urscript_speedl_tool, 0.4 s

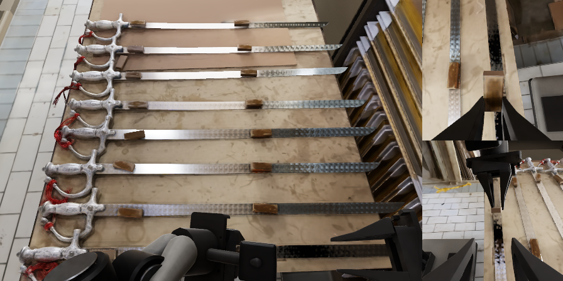R 182 395 25, -94 33 0, 0 0 100, 36. L 52 461 35, 67 74 7, -9 17 -98, 17. Camera 552, 0 89 45, 100 0 0

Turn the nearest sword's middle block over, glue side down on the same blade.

speedl(in_tool([0.070, 0.000, 0.190, -0.01, 0.55, 0.02]), a=5) # right
rq_move(153) # right
speedl(in_tool([-0.036, 0.006, -0.117, 0.05, 1.51, -0.31]), a=5) # left
rq_move(227) # left
